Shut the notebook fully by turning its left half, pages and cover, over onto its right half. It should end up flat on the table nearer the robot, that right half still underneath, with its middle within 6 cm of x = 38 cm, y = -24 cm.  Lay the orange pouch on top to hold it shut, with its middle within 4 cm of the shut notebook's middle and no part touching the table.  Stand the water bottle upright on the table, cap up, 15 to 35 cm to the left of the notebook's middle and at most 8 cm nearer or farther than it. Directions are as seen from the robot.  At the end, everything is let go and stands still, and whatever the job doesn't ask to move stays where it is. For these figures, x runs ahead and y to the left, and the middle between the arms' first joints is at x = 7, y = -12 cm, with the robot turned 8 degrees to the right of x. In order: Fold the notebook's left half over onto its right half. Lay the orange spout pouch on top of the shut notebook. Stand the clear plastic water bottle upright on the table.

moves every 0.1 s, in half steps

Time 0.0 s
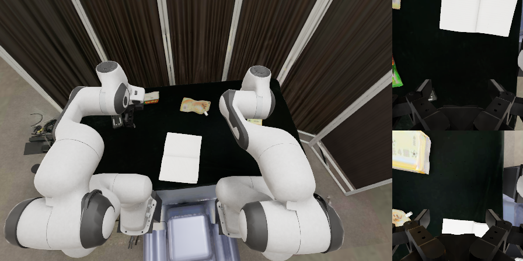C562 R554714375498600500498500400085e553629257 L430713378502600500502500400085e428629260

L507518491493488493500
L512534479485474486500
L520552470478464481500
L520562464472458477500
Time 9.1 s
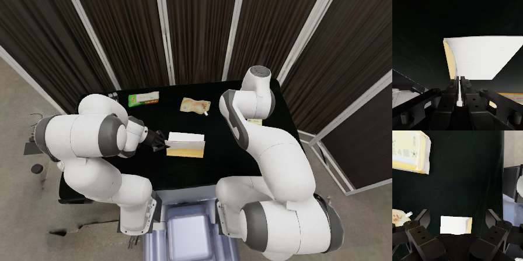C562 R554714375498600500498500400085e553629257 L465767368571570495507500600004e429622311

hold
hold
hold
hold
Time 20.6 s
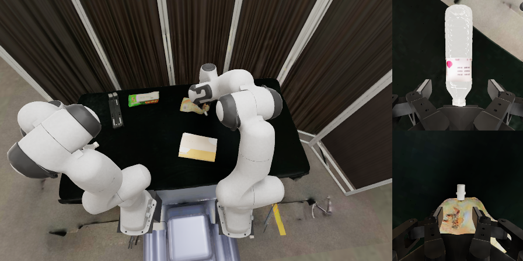C562 R518774440500600500412500452045e546643348 L343761364487598488434500576085e413623308

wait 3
R500498496
R500498496
hold
R500498496
R500498496
R500498496
hold
R500498496
hold
hold
R500498496
hold
R501502492
R503506488
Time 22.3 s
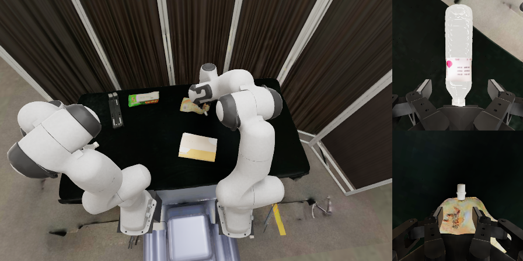C562 R518774440500600500412500452045e546643349 L343761364487598488434500575085e413623308

R504508486
R504508484
R504510484
R506508487
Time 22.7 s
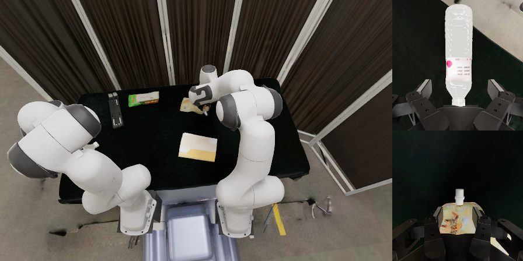C562 R519776438500600499412500452045e546643348 L344761364487598488434500575085e413623308

R506508487
R506508487
R508508487
R508510487
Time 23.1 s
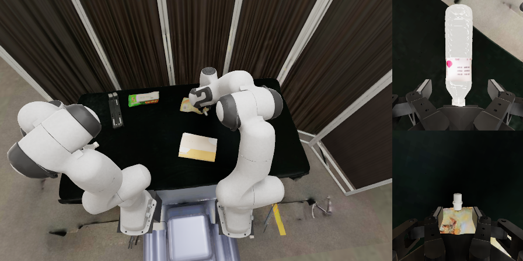C562 R519778436500600499412500452045e546643348 L344761364487598488434500575085e413623308

R507510489
R507510491
R507510493
R507512493
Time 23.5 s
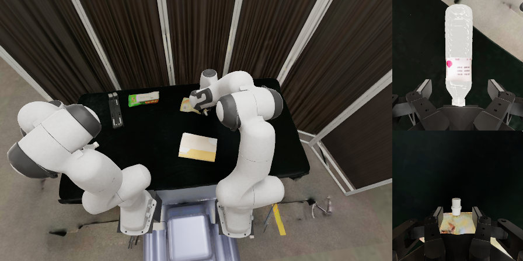C562 R519779434500600499412499452045e546643348 L344761364487598488434500575085e413623308

R507512495
R506514497
R506518499
R504518502
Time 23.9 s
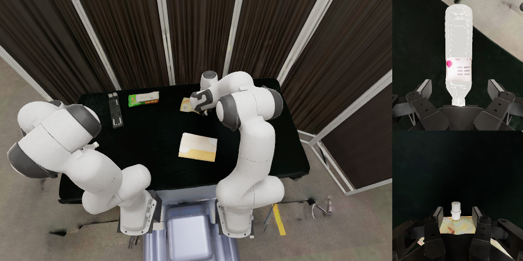C562 R520781433500600499412500452045e546643348 L344761364487598488434500575085e413623308

R504522504
R501524506
R501524506
R501528508
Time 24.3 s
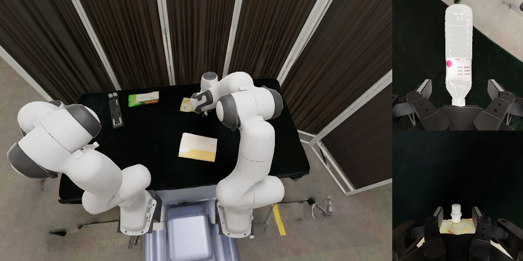C562 R520782432500600499412500452045e546643349 L344761364487598488434500575085e413623308

R501530508
R499530508
R499528508
R499526510
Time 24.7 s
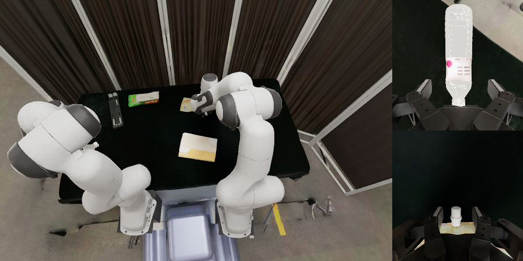C562 R520784432500600499412500452045e546644350 L344761364487598488434500575085e413623308

R499524510
R499524512
R499524512
R499526512
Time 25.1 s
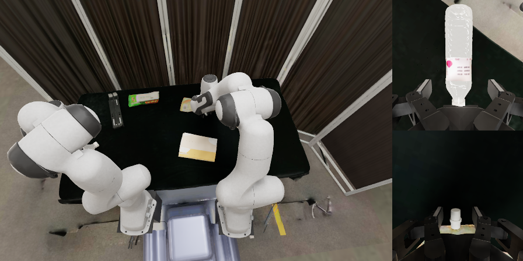C562 R520786432500600499412500452045e546645350 L344761364487598488434500575085e413623308

R499526512
R499526512
R499530512
R499534512
R499538512
R500500500500500500500
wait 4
R501496506
R500494514
R500494514500500500460
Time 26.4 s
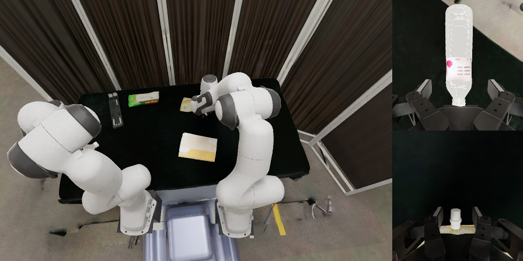C562 R520786432500600499412500452044e545645350 L344761364487598488434500575085e413623308

R500494514500500500460
R501494512500500500460
R499496510500500500467
R499498506500500500476
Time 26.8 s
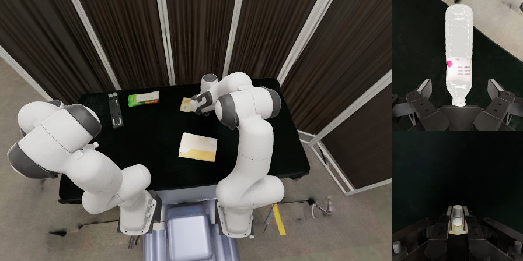C562 R520785433500600500412500452014e545645350 L344761364487598488434500575085e413623308

R500500504498500500485
R500500502498500500486
R500500502498500500486
hold
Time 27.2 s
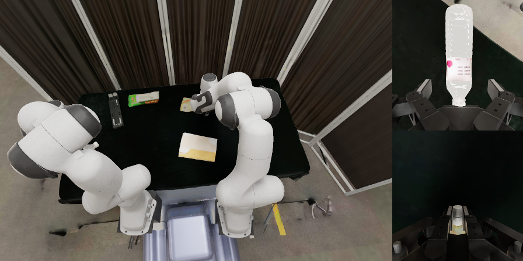C562 R520785434501600500412500452014e545645350 L344761364487598488434500575085e413623308

hold
hold
hold
R492466497
R485426494
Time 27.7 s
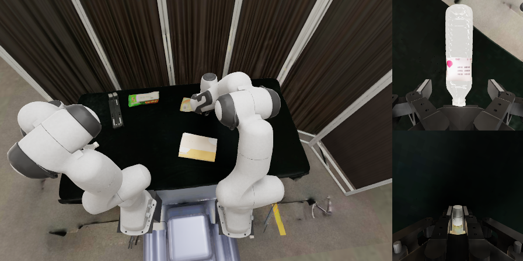C562 R520784434501600499412500452014e545644349 L344761364487598488434500575085e413623308

R480390484
R475362471
R478348449
R482346425
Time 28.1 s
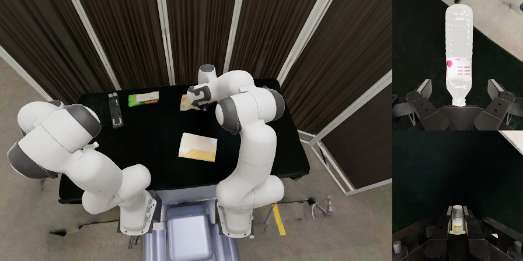C562 R516768433500600498412500453014e545638341 L344761364487598488434500575085e413623308

R489358402
R493368384502498500490
R494396378
R494418378
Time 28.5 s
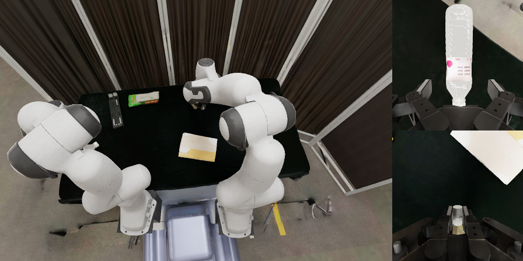C562 R512750421499600498412498452014e546628325 L344761364487598488434500575085e413623308

R497440389
R493460390
R491472388
R487480386504500498490
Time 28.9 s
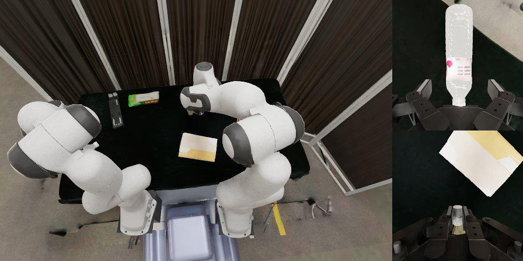C562 R509744407499600497413498450014e546623312 L344761364487598488434500575085e413623308

R485484384
R487486386506502497490
R487488386506504497490
R496490413506504497490
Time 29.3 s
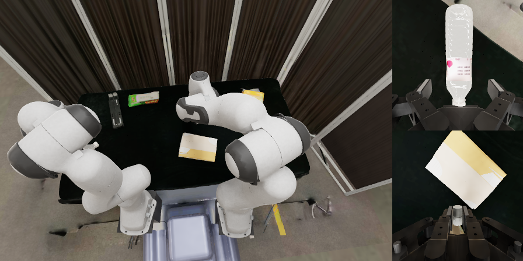C562 R504743392499600496414497449014e547621300 L344761364487598488434500575085e413623308

R496492415508504497490
R496492413508504497490
R493494403508506499490
R497494421508506497490
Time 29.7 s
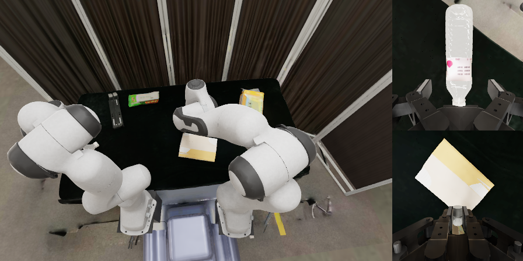C562 R501743381499600496414497449014e548621291 L344761364487598488434500575085e413623308

R497494419508506497490
R498494415508504497490
R495496405506504497490
R501496424506506497490
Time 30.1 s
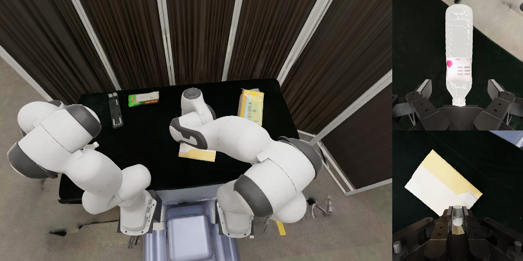C562 R497742369499600496415497448014e550621282 L344761364487598488434500575085e413623308

R501498422508506497490
R501500418508506497490
R500502413508506497490
R499510407508506497490
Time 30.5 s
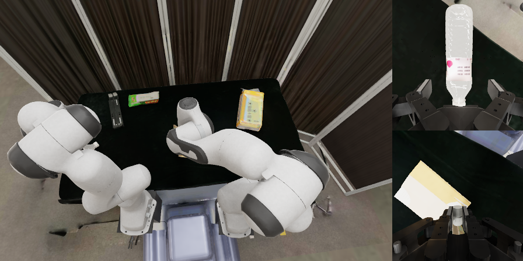C562 R493742358499600496415497448014e553623274 L344761364487598488434500575085e413623308

R499518407508506497490
R508518430508506497490
R514526445508506497490
R519534456508506497490
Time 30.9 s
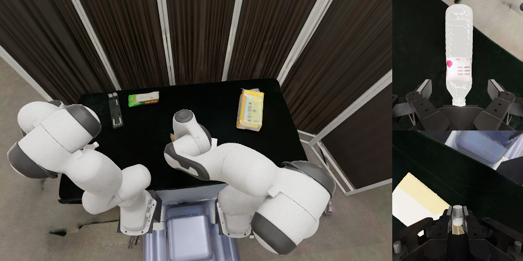C562 R490745346499600496415497447014e556625268 L344761364487598488434500575085e413623308

R533540480508506497490
R542544501510506497490
R561538527510506499490
R574532541510506499490
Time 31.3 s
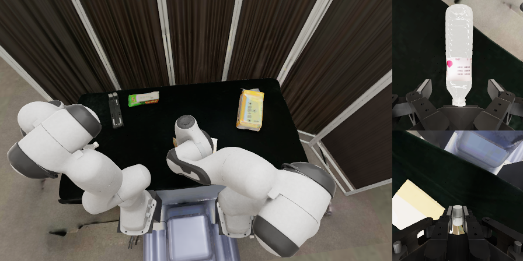C562 R494749343500600495415498448014e557625267 L344761364487598488434500575085e413623308

R588530554510506499490
R600532562510504499490
R586530554510502497490
R587540550510500497490
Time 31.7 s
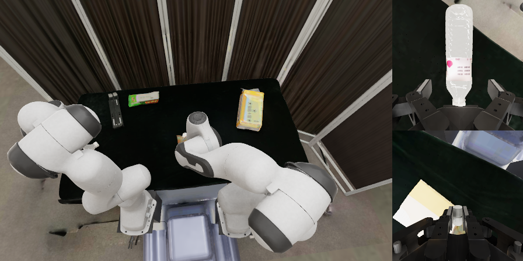C562 R504752350499600496414497450014e555624268 L344761364487598488434500575085e413623308

R585548548508500497490e469492529
R578548543508500497490e468490535
R580560543507500495490
R576570543506500497490
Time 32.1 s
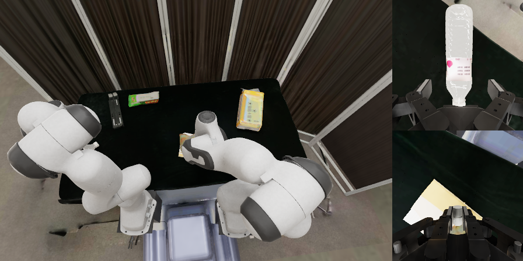C562 R512758355498600497414497450014e552623273 L344761364487598488434500575085e413623308

R566568536506500497490
R563580531504500496490
R557584527505500494490
R550578522504500496490
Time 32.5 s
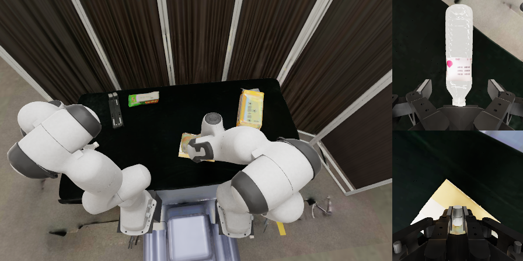C562 R519767360499600498413498450014e548621286 L344761364487598488434500575085e413623308

R540574517
R533566512
R527556511
R523548511
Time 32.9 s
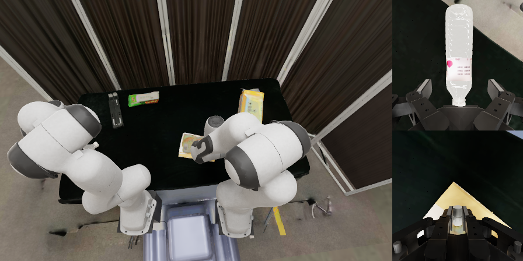C562 R523775361499600498413498450014e546621299 L344761364487598488434500575085e413623308

R517536508
R513530508
R509528505
R510526503
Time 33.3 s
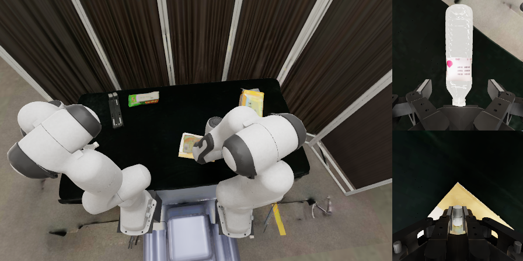C562 R524779362500600498414499449014e545622306 L344761364487598488434500575085e413623308

R508526503
R506528501
R506524501
R504518500
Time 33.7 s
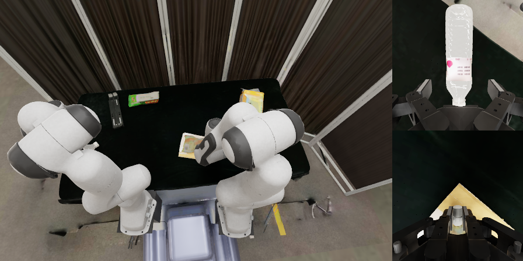C562 R525782362500600498414499449014e545623311 L344761364487598488434500575085e413623308

R504512500
R504508500
R504504500
R504504500
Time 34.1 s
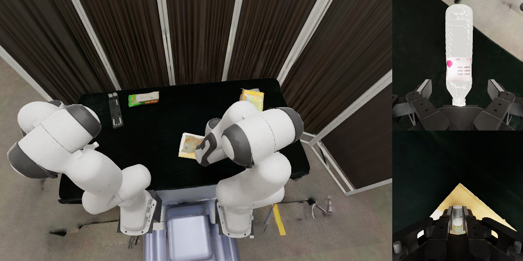C562 R525783363500600498414499449014e546624313 L344761364487598488434500575085e413623308

R504504498
R502502496
R503502494
R501500494
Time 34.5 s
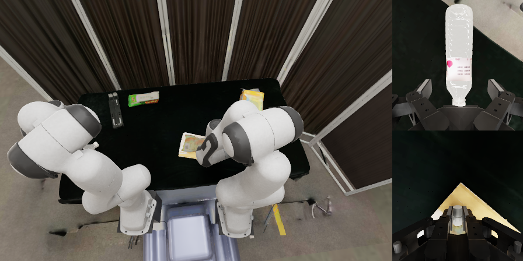C562 R525783363500600500413499450014e546624314 L344761364487598488434500575085e413623308

R501498494
R500498496
R500498496
hold
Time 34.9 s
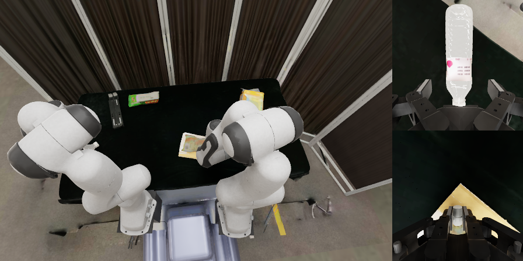C562 R525783362500600500413499450014e546624314 L344761364487598488434500575085e413623308

hold
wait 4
R500498500500498498524
R500498500500498498524
R502498500500500498524
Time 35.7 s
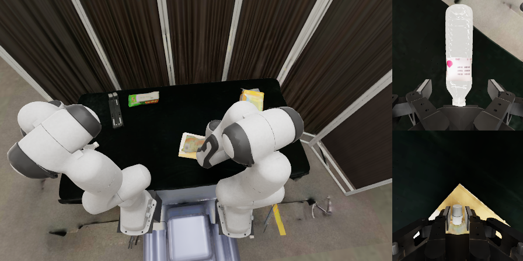C562 R525783362500600500414500449027e546624313 L344761364487598488434500575085e413623308

R504500500498500500515
R504502498498500500506
R504504498
R502504498
R502504498
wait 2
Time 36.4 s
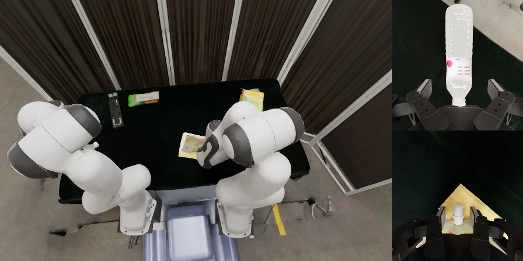C562 R525783362500600500414500450038e546624313 L344761364487598488434500575085e413623308

hold
hold
R498472500
R498442502
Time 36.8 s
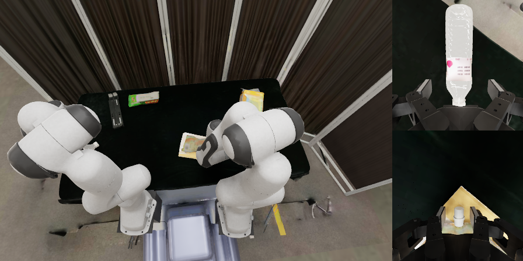C562 R526782362500600498413499450038e546623311 L344761364487598488434500575085e413623308

R494432503
R499410512 L489514491
R504400515506498499500 L478528479
R509414513 L476532477
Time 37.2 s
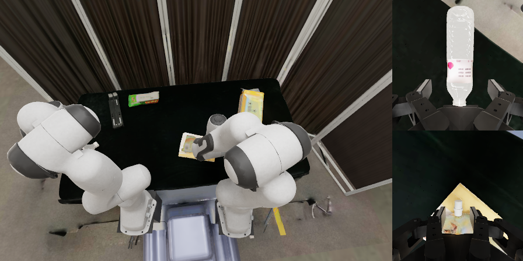C562 R526772363500600497414498449038e546621296 L343762362487598487433501574085e413623309

R524414523 L478544483
R535418532 L479552490
R537428532 L482550496
R546430542 L482554496
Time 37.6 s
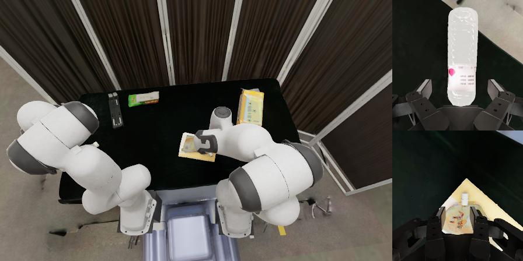C562 R529762366499600499414498449038e548622283 L342767360488598487433501574085e410625312

R555432549 L482554498
R561434551 L482552498
R564434554 L482554496
R566432554 L480554498
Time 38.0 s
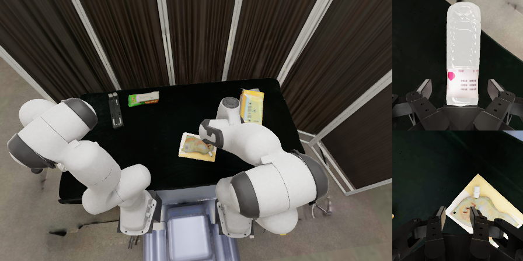C562 R536753373498600499414498450038e548622278 L341772360487598487433501574085e407626316

R564436552 L480554498
R564434554 L480554498
R564434552 L478554497
R561438549 L478552499
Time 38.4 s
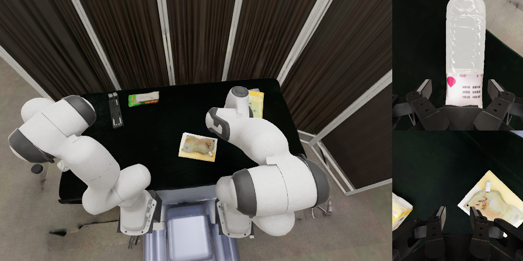C562 R544744380498600500414498449038e549622277 L341778359488598487433502574085e405629321

R548452538 L478542501
R542460533499500494500 L479530504
R537466528499500494500 L481520504
R537470526499500494500 L481516506
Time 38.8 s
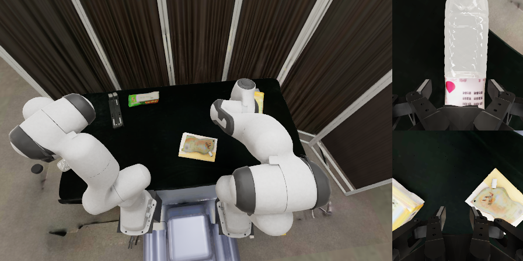C562 R549739384498600500414498450038e549622278 L340781358488598487433502574085e403630323

R535472526 L483514504
R533476524 L483514504
R530480522 L488514503
R528484519 L492510503
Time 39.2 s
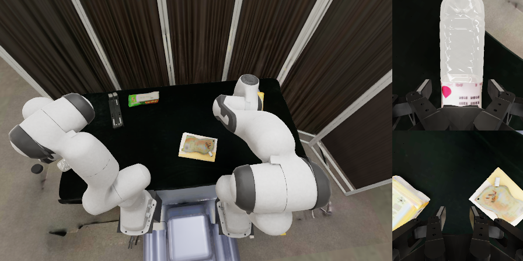C562 R551735386498600501414498450038e549622278 L338782358487598488434500575085e402631324

R526486519 L498506504
R526486517 L502502504
R526486517 L504498504
R522488515 L504498502
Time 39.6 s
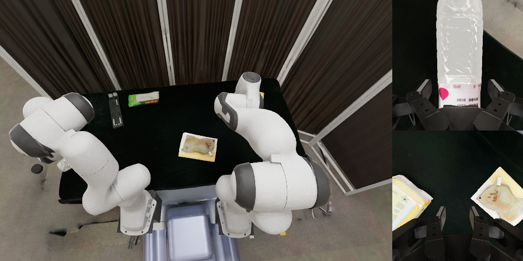C562 R553734388498600500414498449038e549622279 L338783359487598488434500575085e401632325

R519492512
R517494510499500494500
R517496508499500494500
R517496508499500494500
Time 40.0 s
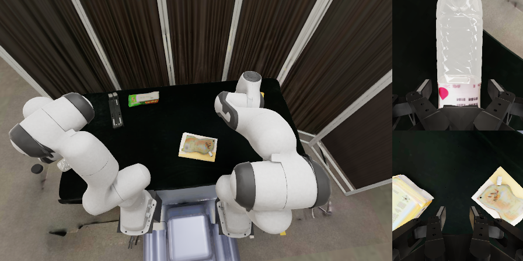C562 R553734388498600500414498449038e549622279 L338783359487598488434500575085e401632325

R517496508
R513496506
R507498505
hold
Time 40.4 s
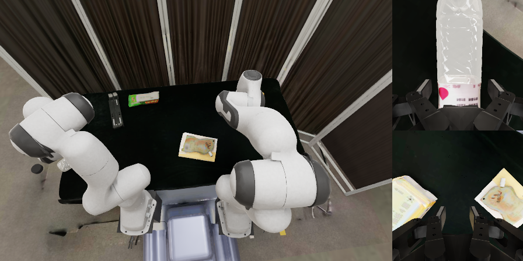C562 R555733389500600500414500449038e549622280 L338783359487598488434500575085e401632325

hold
hold
hold
hold
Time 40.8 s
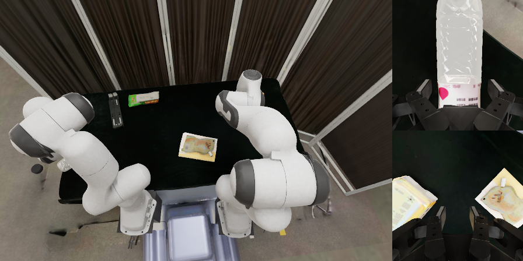C562 R555733389500600500414500449038e549622280 L338783359487598488434500575085e401632325

hold
hold
hold
hold
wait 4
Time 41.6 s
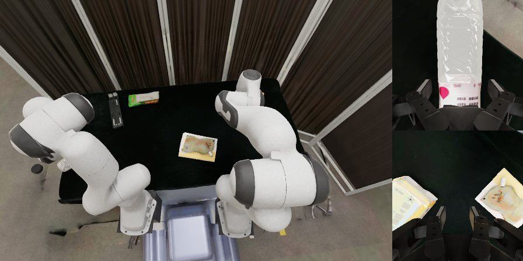C562 R555733389500600500414500450038e549622280 L338783359487598488434500575085e401631325

hold
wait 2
L500500500500500500460
L500500500500500500460
L500500500500500500460
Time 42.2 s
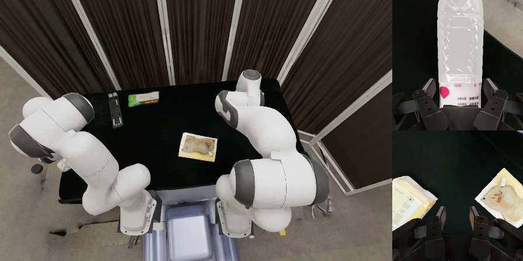C562 R555733389500600500414500450038e549622280 L338783359487598488434500575069e401631325

L498500500500500500460
L500500500500500500460
L500500500500500500460
L498500500500500500460
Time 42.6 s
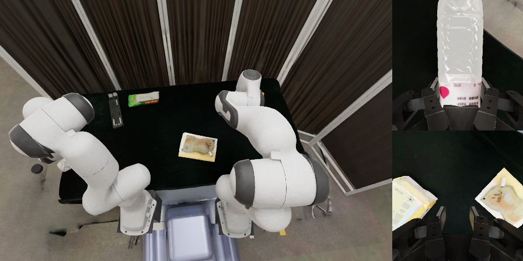C562 R555733389500600500414500450038e549622280 L338783359487598488434500575056e401631324

L498500500500500500460
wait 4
L504460502503504488490
L507422507508508479490
L517386510512514469490
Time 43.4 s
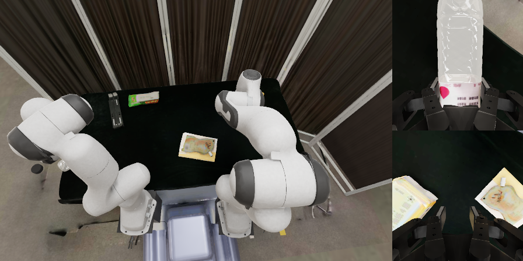C562 R555733389500600500414500450038e549622280 L340779359493599490435503576056e403630321

L521362512514516465490
L544362517517518462490
L568372520519520460490
L586400522518520462490
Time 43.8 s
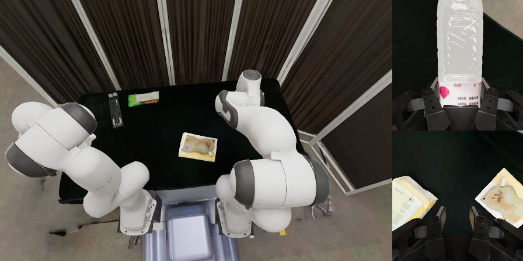C562 R555733389500600500414500450038e549622280 L346761361512599498441509580056e411624309

L592422521516518466490
L592440519514516467490
L567458512511514477490
L569462512511512477490
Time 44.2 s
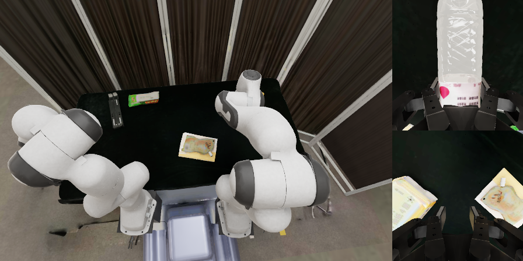C562 R555733389500600500414500450038e549622280 L358753364528596503448512584056e416622303

L577460513511512475490
L589454516513514471490
L573460514510512479490
L573458514510512479490
